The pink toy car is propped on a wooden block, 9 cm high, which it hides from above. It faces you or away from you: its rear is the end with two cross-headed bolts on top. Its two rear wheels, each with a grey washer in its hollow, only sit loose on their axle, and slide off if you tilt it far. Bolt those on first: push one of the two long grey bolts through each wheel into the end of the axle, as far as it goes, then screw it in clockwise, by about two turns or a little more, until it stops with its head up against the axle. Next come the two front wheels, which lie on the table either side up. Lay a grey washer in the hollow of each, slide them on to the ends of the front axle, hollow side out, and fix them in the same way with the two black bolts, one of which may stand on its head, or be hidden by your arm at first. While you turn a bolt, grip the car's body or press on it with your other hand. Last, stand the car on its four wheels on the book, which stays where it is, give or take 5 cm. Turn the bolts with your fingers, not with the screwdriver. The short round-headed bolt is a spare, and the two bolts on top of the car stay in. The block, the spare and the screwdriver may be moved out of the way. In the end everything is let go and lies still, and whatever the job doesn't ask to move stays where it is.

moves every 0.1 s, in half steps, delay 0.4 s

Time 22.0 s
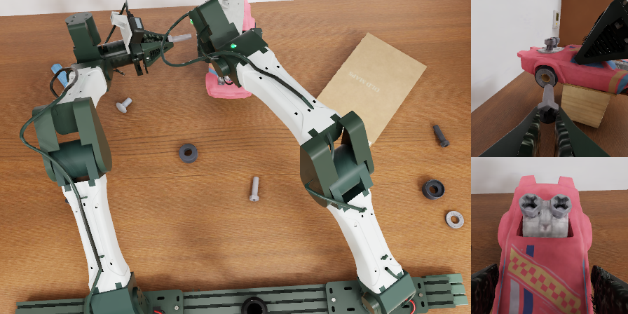C571 R496688386503570571600498497089 L460693388594507532533498405018

R501500497
R500498496496496500490
R498496497497492499490
R498496497497488499490 L500502500457496486490
R499496494497484499490 L500502500415494473490
R500496493497480499490 L500500500380492461490
R500496488496480500490 L500492504370490455490
R502496487495480499490 L498484508365488451490
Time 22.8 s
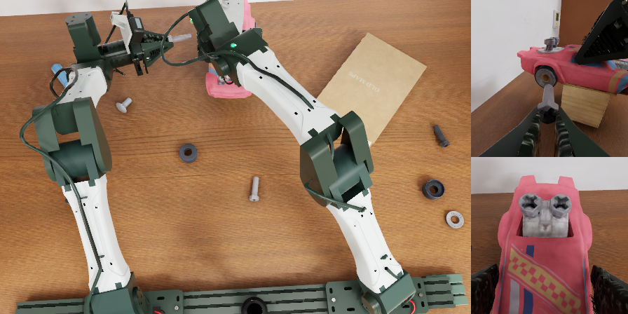C571 R496688386503571571600498497088 L460694388594507532533497406018

R501494486495480499490 L500484507358488450490
R501494486495480499490 L499492503349488446490
R500494484495480499490 L499490503350490448490
R500494484497480499490 L503494510394494460490
R500492484497480499490 L506496518438500473490
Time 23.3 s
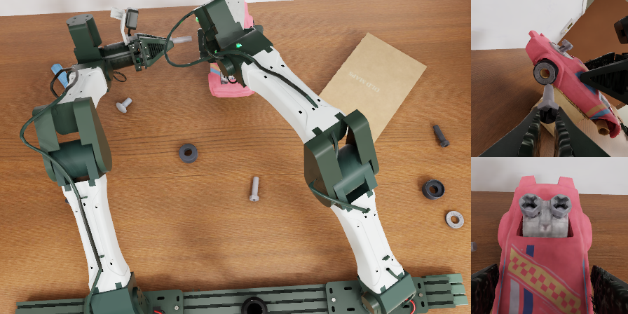C571 R496688387497570571600499506088 L460695388594507533526423442018

R499492482496484498490 L508496518471504482490
R498492485496488498490 L512496516485508486490
R498492485497490499490 L514488513491510489490
R498498485497490499490 L518482508492510491490
R498504485497492499490 L522476506499508494490
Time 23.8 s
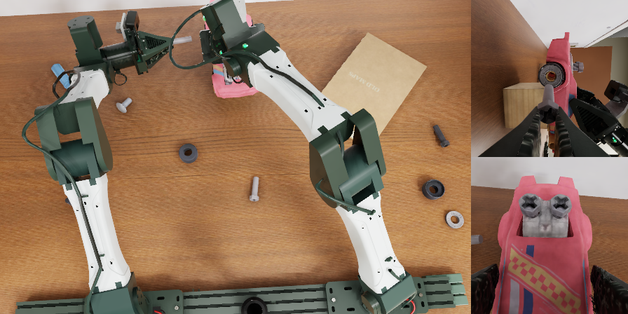C571 R496688387492571570599499513088 L460697389594506534507400497018

R498510485497494499490 L524476505500508496490
R499512487497496499490 L521480504498508497490
R499512487495496499490 L516482504502506499490
R497512488495496499490 L512478505507506500490
R497510488495496499490 L507474505510504501490
